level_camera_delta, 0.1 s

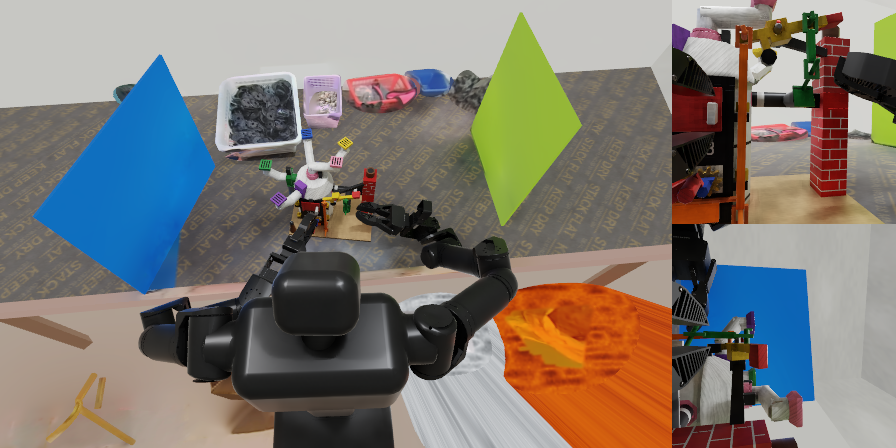R 65 1002 610, -94 -32 9, 10 1 100, 17. L -89 1051 611, 43 1 90, 1 100 -1, 31. Camera 1178, -1 87 49, 100 1 0

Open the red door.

R500500500500500500501 L503500510500500500501
